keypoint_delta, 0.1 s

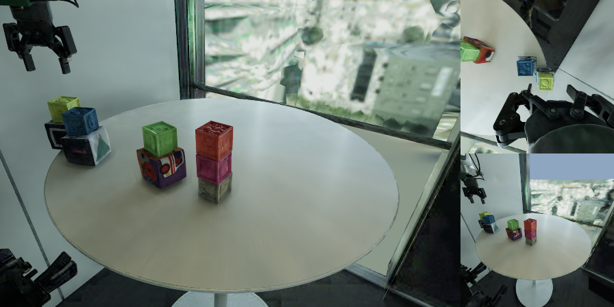R -430 173 674, 0 100 0, -99 0 13, 87. Camera 386, 2 49 87, 100 -4 0

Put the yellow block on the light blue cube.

done
